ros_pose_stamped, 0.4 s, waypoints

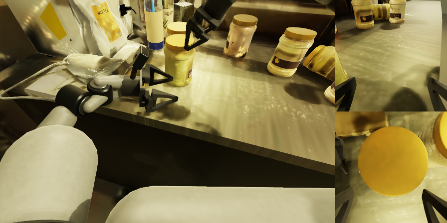R 555 -10 162, 19 42 -89, 91 -42 0, 88. L 437 55 76, 13 -98 -15, -99 -13 0, 89. Base. Camera 63 59 377, 68 1 -73, 1 -100 0
right_pose: {position: {x: 0.5545, y: -0.0101, z: 0.1624}, orientation: {x: -0.817, y: -0.524, z: -0.202, w: 0.130}}
right_gripper: {position: 0.0879}
left_pose: {position: {x: 0.4369, y: 0.0546, z: 0.0761}, orientation: {x: 0.569, y: -0.500, z: 0.490, w: 0.430}}
left_gripper: {position: 0.0894}
base: {forward: 0.0000, left: 0.0000, turn_left: 0.000}

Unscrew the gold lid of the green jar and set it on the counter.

right_pose: {position: {x: 0.5609, y: 0.0008, z: 0.1578}, orientation: {x: -0.817, y: -0.523, z: -0.204, w: 0.131}}
right_gripper: {position: 0.0876}
left_pose: {position: {x: 0.4367, y: 0.0548, z: 0.0758}, orientation: {x: 0.570, y: -0.501, z: 0.489, w: 0.430}}
left_gripper: {position: 0.0891}
base: {forward: -0.0001, left: 0.0000, turn_left: 0.000}
